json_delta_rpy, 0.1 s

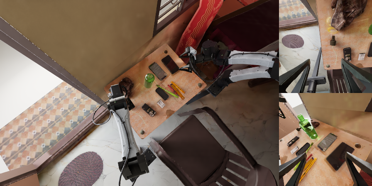R 293 -231 151, 59 63 -50, 65 -74 -17, 98. L 314 254 156, 7 0 -100, -13 -99 -1, 79. Camera 161 262 958, 19 -18 -96, -67 -74 0

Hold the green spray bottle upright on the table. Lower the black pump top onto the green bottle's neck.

{"right": {"position": {"x": 2.7, "y": 12.5, "z": -6.0}, "rotation": {"roll": 1.2, "pitch": -1.9, "yaw": 2.3}}, "left": {"position": {"x": 1.3, "y": -5.2, "z": -8.5}, "rotation": {"roll": 0.1, "pitch": 0.8, "yaw": -0.2}, "grip": 0.74}}
